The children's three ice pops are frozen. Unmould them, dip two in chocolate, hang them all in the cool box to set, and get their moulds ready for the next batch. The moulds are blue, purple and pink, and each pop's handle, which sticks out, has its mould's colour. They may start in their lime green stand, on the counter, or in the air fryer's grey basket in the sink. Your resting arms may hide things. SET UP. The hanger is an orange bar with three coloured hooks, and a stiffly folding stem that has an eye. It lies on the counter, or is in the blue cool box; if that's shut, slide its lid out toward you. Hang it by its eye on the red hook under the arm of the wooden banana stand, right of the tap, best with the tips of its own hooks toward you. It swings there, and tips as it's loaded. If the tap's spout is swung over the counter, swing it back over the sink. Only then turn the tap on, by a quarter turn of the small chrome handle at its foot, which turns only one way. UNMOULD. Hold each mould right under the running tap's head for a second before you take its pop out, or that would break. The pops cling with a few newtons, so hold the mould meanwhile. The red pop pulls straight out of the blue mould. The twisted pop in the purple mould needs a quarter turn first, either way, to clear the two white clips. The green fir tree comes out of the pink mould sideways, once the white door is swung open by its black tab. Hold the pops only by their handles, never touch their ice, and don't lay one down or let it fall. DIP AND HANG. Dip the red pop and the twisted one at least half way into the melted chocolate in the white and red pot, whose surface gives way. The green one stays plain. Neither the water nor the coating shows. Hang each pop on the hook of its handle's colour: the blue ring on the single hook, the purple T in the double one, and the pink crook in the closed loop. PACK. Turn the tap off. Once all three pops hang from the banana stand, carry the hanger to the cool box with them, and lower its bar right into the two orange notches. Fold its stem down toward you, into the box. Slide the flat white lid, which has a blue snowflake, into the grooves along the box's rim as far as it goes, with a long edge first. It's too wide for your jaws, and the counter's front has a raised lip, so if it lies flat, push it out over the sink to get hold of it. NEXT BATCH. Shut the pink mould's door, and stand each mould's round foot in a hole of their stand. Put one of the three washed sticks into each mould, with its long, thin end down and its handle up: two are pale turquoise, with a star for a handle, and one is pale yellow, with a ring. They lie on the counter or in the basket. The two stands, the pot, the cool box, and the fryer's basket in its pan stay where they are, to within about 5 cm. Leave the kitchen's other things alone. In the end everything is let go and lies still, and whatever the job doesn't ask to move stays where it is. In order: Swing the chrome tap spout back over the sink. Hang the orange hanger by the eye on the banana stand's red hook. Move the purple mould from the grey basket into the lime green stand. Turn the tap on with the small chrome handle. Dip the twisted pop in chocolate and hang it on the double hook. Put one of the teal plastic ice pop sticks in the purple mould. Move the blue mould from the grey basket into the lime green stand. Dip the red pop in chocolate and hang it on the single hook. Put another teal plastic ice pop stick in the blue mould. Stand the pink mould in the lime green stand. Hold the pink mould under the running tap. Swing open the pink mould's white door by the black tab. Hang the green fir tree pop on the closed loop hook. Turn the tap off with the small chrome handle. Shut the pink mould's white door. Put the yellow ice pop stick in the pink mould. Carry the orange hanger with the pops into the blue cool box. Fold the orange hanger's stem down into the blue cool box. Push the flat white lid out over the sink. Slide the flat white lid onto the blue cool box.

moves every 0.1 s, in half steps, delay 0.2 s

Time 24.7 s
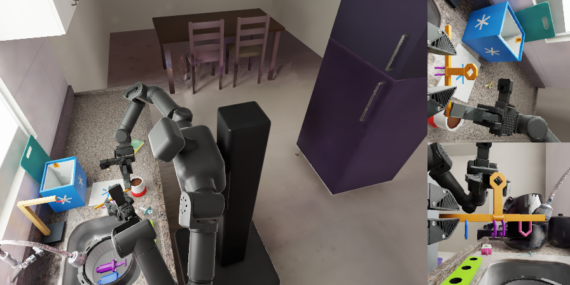C543 R399743432530500405499600500012e414679536 L391730414443542570577500563046e478726312

L490508515
L490508515
L491508513500500502500
L493504509
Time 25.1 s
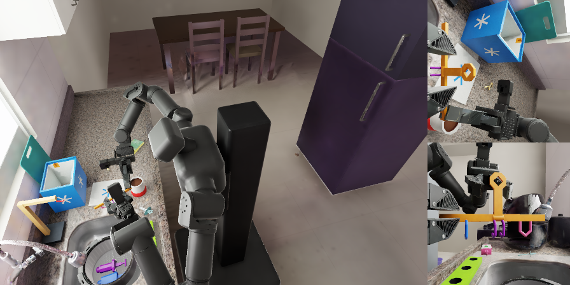C543 R399743432530500405499600500012e414679537 L389732417442542570577500564046e475728314

L495504510
L493504509
L495504510
L495502510
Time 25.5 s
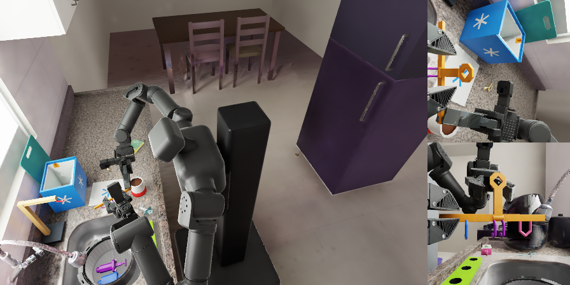C543 R399743432530500405499600500012e414679537 L387733418441542569577501564046e474729316

L495502508
L495502508
L495504506
L495504506
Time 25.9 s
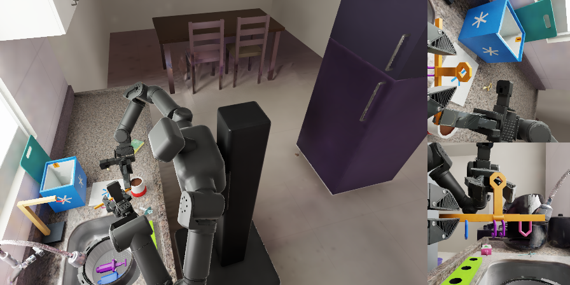C543 R399743432530500405499600500012e414679537 L386733420442542570577501564046e472730317

L495502506
L497500508
L497500508
L495502506
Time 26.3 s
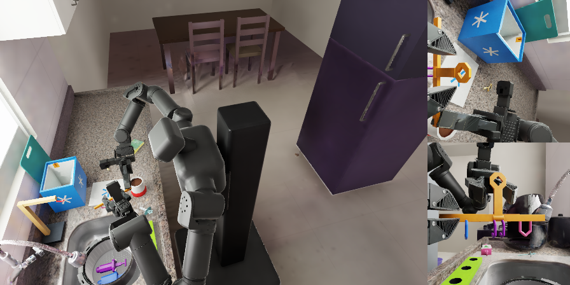C543 R399743432530500405499600500012e414679537 L385734421442542570577501564046e471731318

L495504506
L495502506
L495502508
L495500506
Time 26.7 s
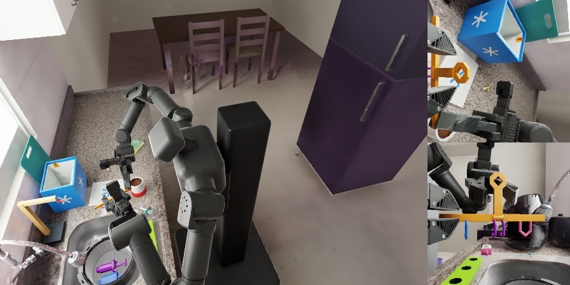C543 R399743432530500405499600500012e414679537 L385735421441542569577501564046e470731319

L500500504500500500460
L500500502500500500460
L502500504500500500465
L500500502500500500484
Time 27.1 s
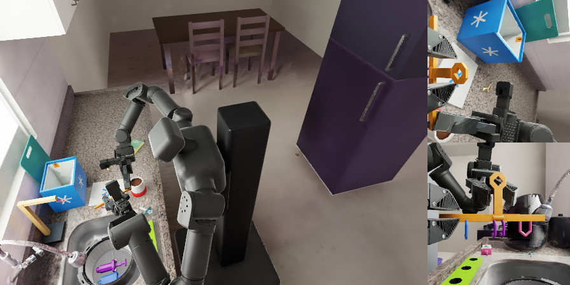C543 R399743431530500405499600500012e414679537 L384735422441542569577501564027e470731319

L498500500498500500488
L498500500500500500487
L498498498500500500487
hold
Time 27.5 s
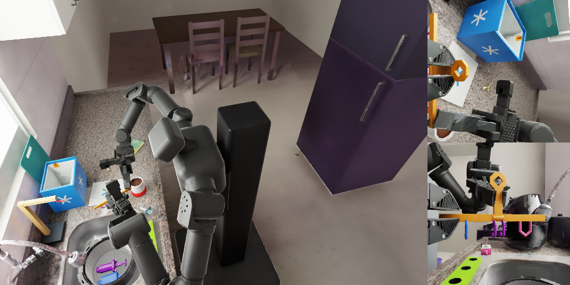C543 R399743432530500405499600500012e414679537 L384735423442542570577501564014e469732320

hold
hold
hold
R500500498500500500521
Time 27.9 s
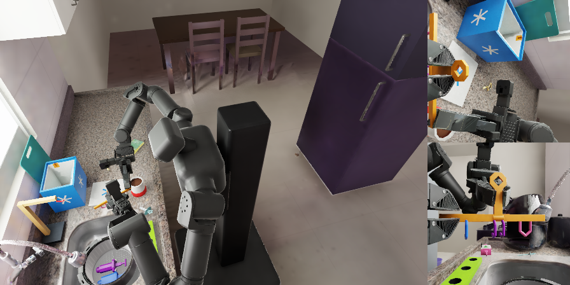C543 R399743432530500405499600500012e414679537 L384735423442542570577500564014e469732320

R500500500500500500521
R500502500500500500518
R498502500500502500507 L504500504
L504500502
L504500502
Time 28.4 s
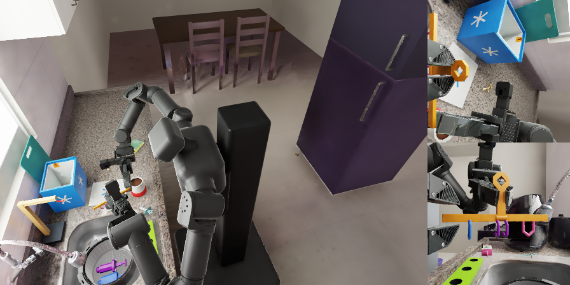C543 R400743431530500405499600499031e414679537 L384735422441542569577501564014e469731320

L504500504
L504500504
R501498512
R501496524
R499494530
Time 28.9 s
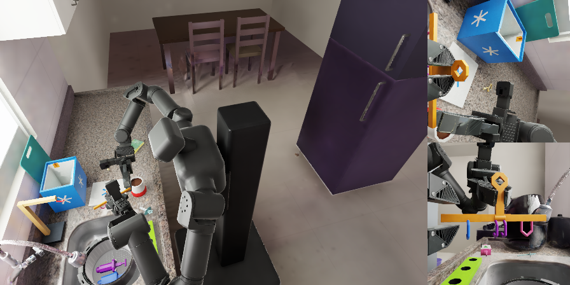C543 R400743432530500404499600500031e414679537 L384735422442542569577501564014e469731320

R497496524
R497496524 L488500497500492500490
R499494528 L477500491500482500490
R499494530 L475500491500480500490
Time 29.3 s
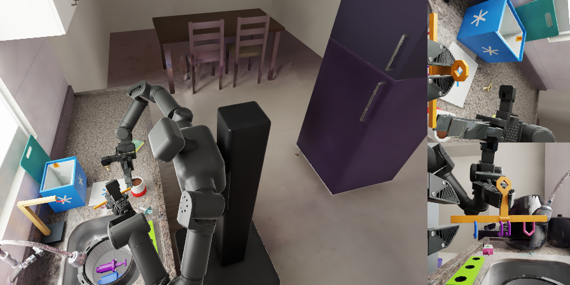C543 R400742437530500404499600500031e418680540 L383735422441542569576501565014e469732320

R497494524 L479502492500484500490
R497494524 L479502492502484498490
R499494526 L475504489502482498490
R499496528 L473502491500480500490
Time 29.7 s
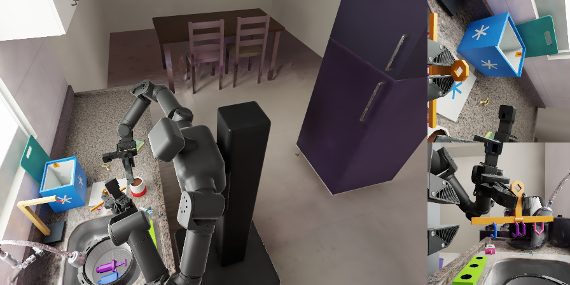C543 R400741442530500404499600500031e421680542 L379735421432542560567501574014e467735325

R497496524 L479502492500484498490
R497496512 L479502494502484498490
R498498504 L471504487500480500490
L473504491500478498490
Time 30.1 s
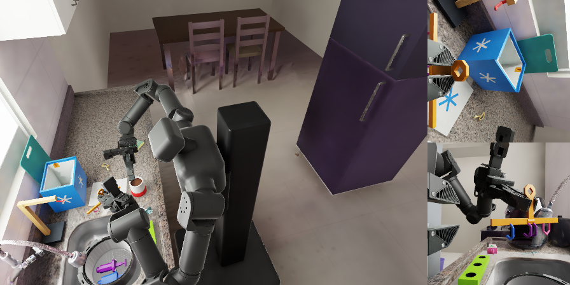C543 R400741447529500404499600500031e424681544 L375735419426542553558501581014e466738329

L482504496500486498490
L482504496502486498490
L473504487500480500490
L473504493500480498490
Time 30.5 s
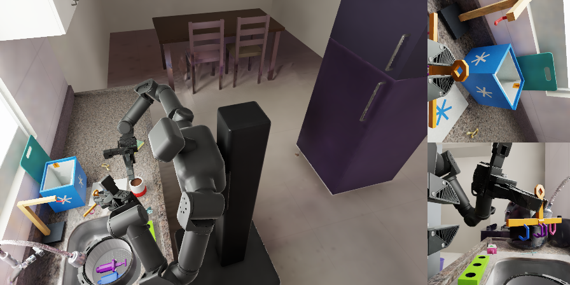C543 R400740447529500404499600500031e425681544 L370734418420542543547501588014e464742336

L480504496500486498490
L480504496500486498490
L475504489500480500490
L473504493502478498490e484500520
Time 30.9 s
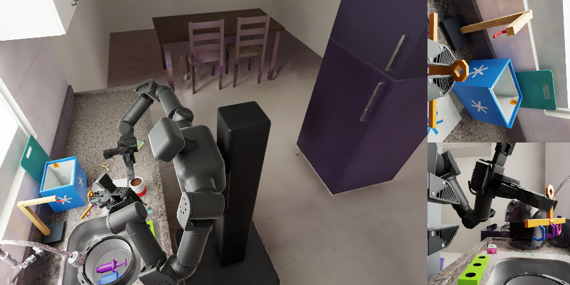C543 R400740447529500404499600500031e425681544 L364734415414542530534501594014e462744343

L482506496500486498490e485494504
L480504496498488500490
L475502491500482500490
L475502493502482498490
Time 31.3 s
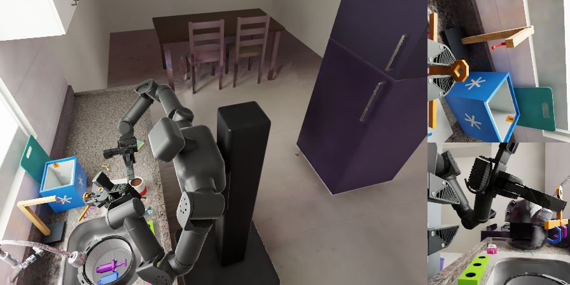C543 R400740447529500404499600500031e425681544 L360735414412542520522500597014e459744346

L479504494500484498490e481492506
L481504492500486500490e480488498
L483502494498488500490
L483504492498486500490
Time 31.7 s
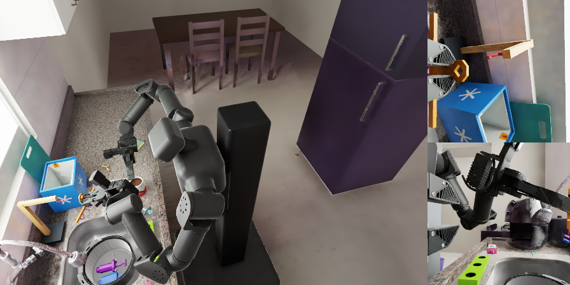C543 R400740447529500404499600500031e425681544 L355735412410542508509499600014e456744351

L484500496500488500490
L487502495500490500490e484490498
L487502495500492500490e483486492
L488504495498494500490
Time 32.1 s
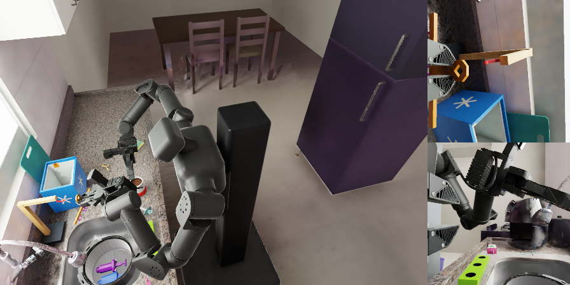C543 R400740447529500404499600500031e425681544 L352735411409542500500499600014e454744354

L490502495498494498490
L490500497500494500490
L490500497500494500490
L490502495500494500490e487490495
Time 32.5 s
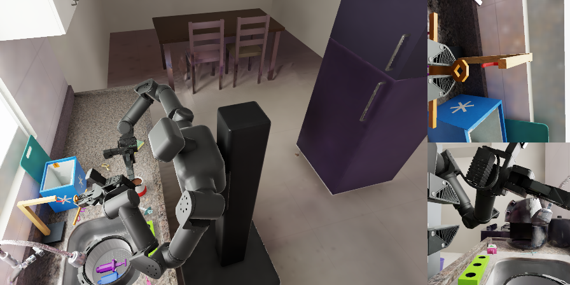C543 R400740447529500404499600500031e425681544 L350735410409542495495500600014e452742354

L492502497500494500490e485486490
L491502493498494500490
L492504495498496500490
L492502497498494500490
